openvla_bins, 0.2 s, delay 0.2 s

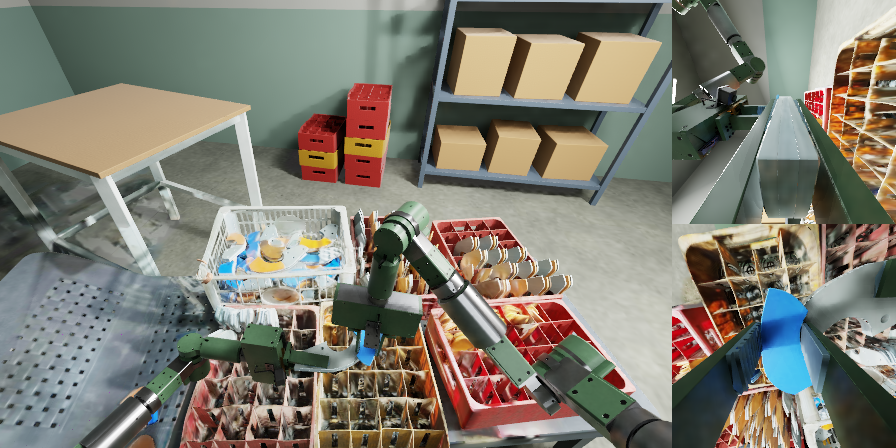R 65 250 655, -6 80 60, -99 -14 9, 35. L -28 282 646, 99 9 -11, 0 78 62, 12. Base. Camera 908, -1 -79 -62

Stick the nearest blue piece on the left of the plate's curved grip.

125 123 124 128 146 141 53 128 129 128 127 128 129 0 128 128 128
